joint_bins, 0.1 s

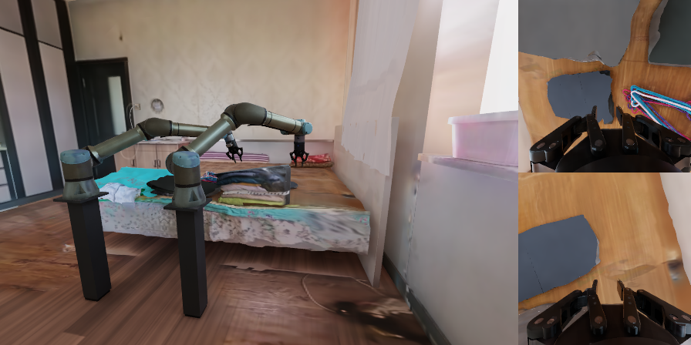R joints 44 -37 48 -107 -86 -213, 701 -797 202, 11 -2 -99, -20 -98 0, 44. L joints 43 -26 31 -116 -95 -52, 732 -327 216, 17 -31 -94, -6 95 -32, 44. Camera -887 -803 438, 97 18 -18, 19 -98 0

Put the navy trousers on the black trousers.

121 112 147 125 129 121 128 128 128 128 128 128 128 127
